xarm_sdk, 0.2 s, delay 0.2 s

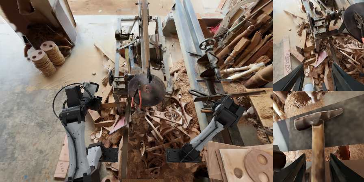R 320 -621 -125, 21 -58 -78, -95 7 -30, 42. L 259 258 228, 67 -19 -72, -26 -97 1, 50. Camera -89 41 923, 49 0 -87, 1 -100 1
right.set_servo_cartesian([319.6, -620.5, -125.4, -159.0, -32.8, -106.0])
right.set_gripper_position(367)
left.set_servo_cartesian([258.7, 258.4, 227.8, 179.3, -44.3, -14.5])
left.set_gripper_position(429)

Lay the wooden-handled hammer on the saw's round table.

right.set_servo_cartesian([316.8, -619.1, -112.7, -159.0, -32.7, -105.9])
right.set_gripper_position(0)
left.set_servo_cartesian([258.8, 258.2, 227.8, 179.2, -44.3, -14.4])
left.set_gripper_position(432)
